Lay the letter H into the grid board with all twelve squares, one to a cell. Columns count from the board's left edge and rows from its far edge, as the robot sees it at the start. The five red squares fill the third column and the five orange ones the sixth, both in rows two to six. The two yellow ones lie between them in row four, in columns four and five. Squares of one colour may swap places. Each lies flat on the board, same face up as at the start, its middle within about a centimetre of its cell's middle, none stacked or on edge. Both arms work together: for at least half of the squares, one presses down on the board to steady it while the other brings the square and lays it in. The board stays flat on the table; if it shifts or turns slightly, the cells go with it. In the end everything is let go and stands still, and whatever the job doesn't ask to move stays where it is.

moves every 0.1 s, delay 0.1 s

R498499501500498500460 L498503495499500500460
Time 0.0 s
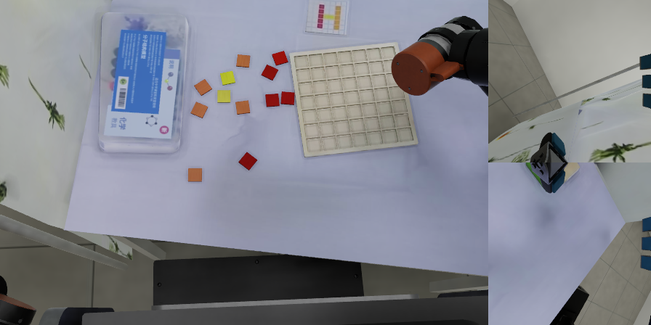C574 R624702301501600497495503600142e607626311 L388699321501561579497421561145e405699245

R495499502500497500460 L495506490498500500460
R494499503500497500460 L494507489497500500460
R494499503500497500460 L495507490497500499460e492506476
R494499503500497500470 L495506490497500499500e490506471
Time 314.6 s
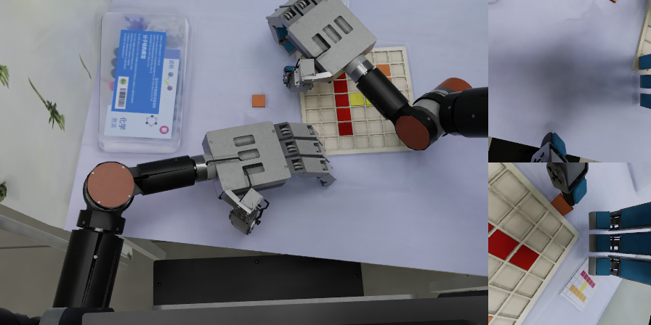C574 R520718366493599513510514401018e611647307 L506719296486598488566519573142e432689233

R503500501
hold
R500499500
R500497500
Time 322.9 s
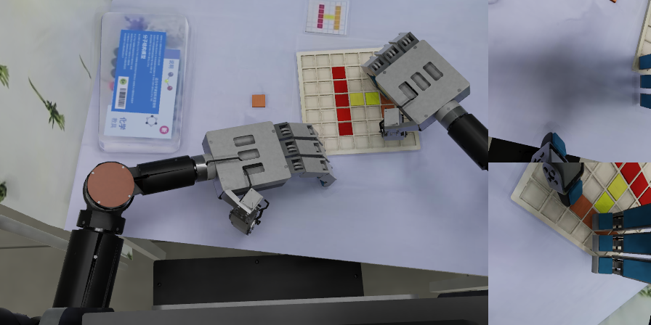C574 R568722343531595505502505400029e613618310 L506719296486598487566519573142e432689233

R500497500
R500495500
R500497505502496501489
R500499510505493502489
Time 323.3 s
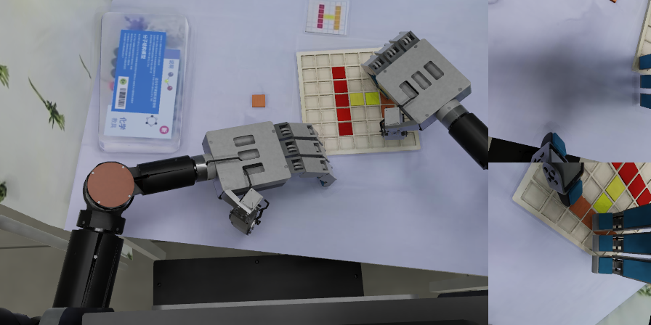C574 R567721343530595506503506400027e613618310 L506719296486598487566519573142e432689233

R502500511506493502500
R501501510505493502500
R501504507503496501500
R501507503
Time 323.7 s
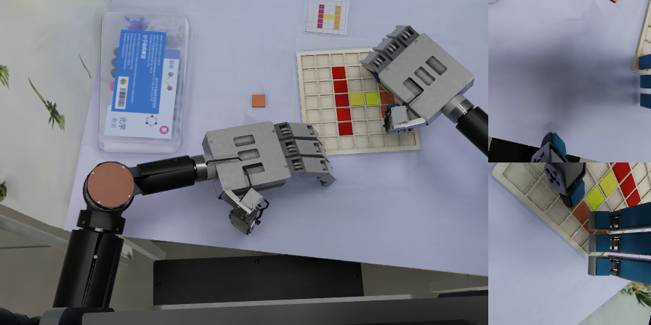C574 R567721348525595517514514402017e615621310 L506719296486598487566519573142e432689233

R502505501
R503502500
R504501500
R504500500
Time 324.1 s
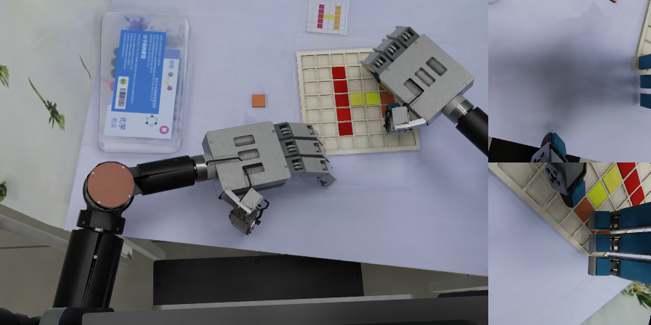C574 R568723348525595517514514402017e615622310 L506719296486598487566519573142e432689233

R502498500
R501496501
R498492499
R495489496
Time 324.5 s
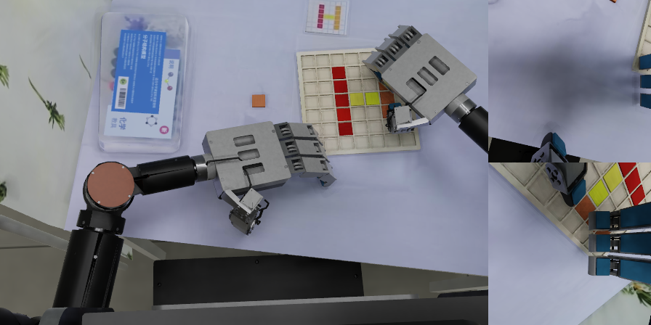C574 R569721348526595517514514402017e616621310 L506719296486598487566519573142e432689233

R493488496
R493488496
R493488496
R495492497
